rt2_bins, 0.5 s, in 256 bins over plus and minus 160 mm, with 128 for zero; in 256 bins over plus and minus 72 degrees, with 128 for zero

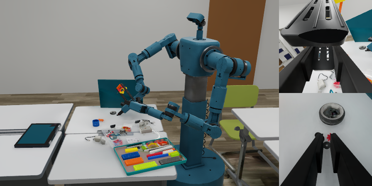R 524 -218 19, 56 -44 -71, -62 -78 -1, 10. L 578 148 254, 51 -86 6, -77 -49 -41, 24. Camera 1036 1614 876, -32 -88 -34, -94 34 0

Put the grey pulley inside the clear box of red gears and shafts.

0 140 146 185 128 128 128 229 128 128 128 128 128 128 255
